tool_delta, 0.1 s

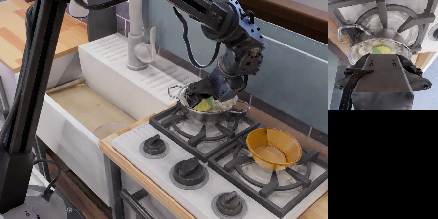R 66 381 569, -31 85 43, -84 -3 -54, 46. Camera 432, 0 58 81, 100 0 0

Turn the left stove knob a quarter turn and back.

R499496488502507501501
